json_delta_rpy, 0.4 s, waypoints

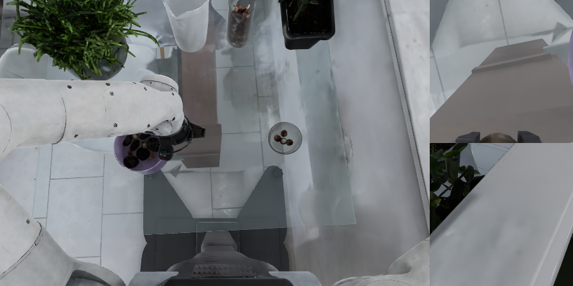R 563 -500 409, 72 41 -56, 50 -87 1, 80. L 340 103 126, 0 -7 -100, 17 98 -7, 19. Camera 157 12 855, 22 0 -97, 0 -100 0

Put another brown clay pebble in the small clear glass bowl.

{"left": {"position": {"x": 2.2, "y": -161.3, "z": -16.8}, "rotation": {"roll": -5.6, "pitch": 0.7, "yaw": 5.4}, "grip": 0.09}}
